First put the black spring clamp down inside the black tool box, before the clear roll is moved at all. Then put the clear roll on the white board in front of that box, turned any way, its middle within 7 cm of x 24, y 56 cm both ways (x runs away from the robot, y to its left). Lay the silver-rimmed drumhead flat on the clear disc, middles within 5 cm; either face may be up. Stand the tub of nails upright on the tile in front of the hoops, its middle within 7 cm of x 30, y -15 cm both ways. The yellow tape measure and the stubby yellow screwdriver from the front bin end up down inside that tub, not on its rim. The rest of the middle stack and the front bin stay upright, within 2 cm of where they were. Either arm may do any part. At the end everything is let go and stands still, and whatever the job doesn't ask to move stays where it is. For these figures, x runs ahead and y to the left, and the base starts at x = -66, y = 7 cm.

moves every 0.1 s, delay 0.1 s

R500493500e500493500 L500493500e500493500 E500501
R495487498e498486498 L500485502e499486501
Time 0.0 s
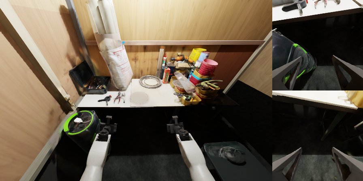C538 R584685363507563578599486503089e578652213 L438682364490560579599516501089e448652211 E500538

R495481498e498480498 L500479502e499480501
R497479499e499478499 L500477501e499478501
R497478499e499477499 L500477501e499477501
R497478499e499477499 L500477501e499477500
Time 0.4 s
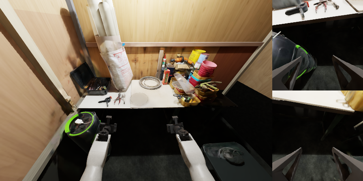C537 R587682359508563577599486502089e579649209 L440679361491560579599516500089e449649209 E500538

R498477499e499477499 L500477501e499477500
R499477499e500477499 L500477500e500477500
R499477499e500477499 L500477500e500477500
R499477500e500477500 L500477500e500477500
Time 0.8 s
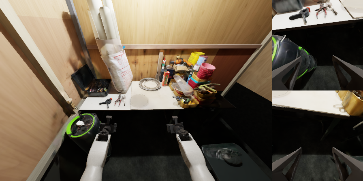C538 R584687359507563577599486503089e577655208 L437684360490560579599516501089e447655207 E500538

R499477500e500477500 L500477500e499477500
R500477500e500477500 L500477500e499477500
R500477500e500477500 L500477501e500477501
R499477500e499477500 L500477501e500477501
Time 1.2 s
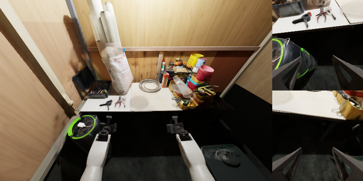C537 R581690360507563577599486503089e575657209 L435687360490560579599516500089e445657208 E500538

R499477500e500477500 L500477501e500477500
R499477499e500477499 L500476500e499477500
R500477499e500477499 L500476500e499477500
R499477500e500477500 L500477500e500477500
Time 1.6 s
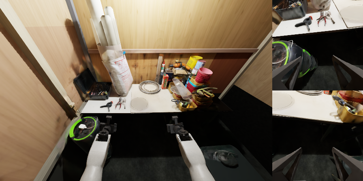C538 R585689361507563577599486502089e578657210 L438687362490560579599516500089e447657210 E500538

R499476500e500477500 L501477501e500477500
R499477500e500477500 L500477501e500477500
R499477500e499477500 L500477500e499476500
R499477500e500477500 L500477500e500476500
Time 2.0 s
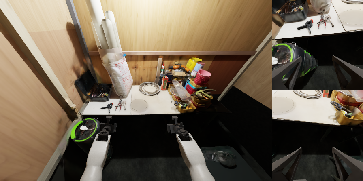C537 R584685362507563577599486503089e578653211 L437683362490560579599516501089e448653210 E500538

R499477500e500477500 L500477500e500477500
R500477499e500477500 L501477501e500477500
R499477499e500477499 L500477500e499477500
R499479500e500479500 L500479500e499479500
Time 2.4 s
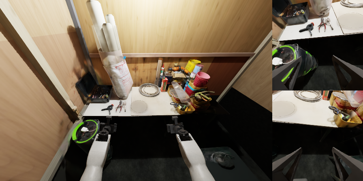C537 R584685362506563577599486504089e580653211 L438682360489560579599516502089e449653208 E500538

R500486500e500486500 L500486500e500486500
R499492500e499492500 L500492501e500492501
R499497500e499497500 L500497501e500496501
R499498500e500498500 L500498501e499498500
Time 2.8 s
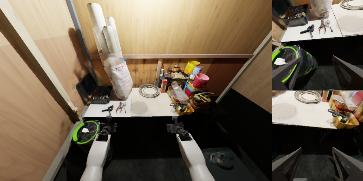C537 R589686367506563577599486503089e584654216 L443683367489560579599516501089e454654215 E500539

Re500498499 Le499498500
L500498500
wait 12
E500592
E500591
E500549
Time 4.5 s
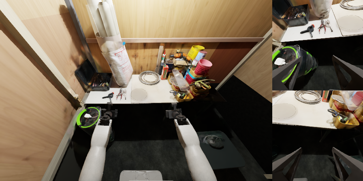C546 R585687357507563577599486503089e578654207 L438684358490560579599515501089e448654206 E500546

E500507
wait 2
B505501500
B510502500
B515503500
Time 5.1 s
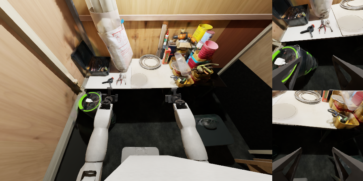C556 R590679361505563578599486505089e587647211 L443677359488560579599515503089e456647207 E500556

B518504500
B519505500
B520505500
B520505500
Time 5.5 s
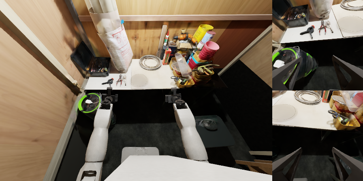C556 R581683357507563577599486502089e574651206 L435680359491560579599515500089e444650206 E500556

B520505500
B520505500
B520505500
B519505500
